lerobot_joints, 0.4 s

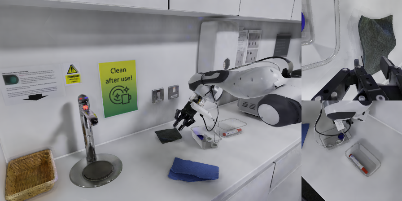R joints -3 54 -19 -60 56 110 -10, 808 -69 48, 26 53 -81, 36 72 59, 35. Camera 132 642 533, 75 -58 -31, -61 -79 -2
{"j1.pos": -3.5, "j2.pos": 53.9, "j3.pos": -19.0, "j4.pos": -60.3, "j5.pos": 56.3, "j6.pos": 109.9, "j7.pos": -9.5, "grip.pos": 40}

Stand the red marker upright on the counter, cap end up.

{"j1.pos": -3.8, "j2.pos": 49.2, "j3.pos": -21.4, "j4.pos": -62.2, "j5.pos": 54.8, "j6.pos": 106.2, "j7.pos": -6.1, "grip.pos": 40}
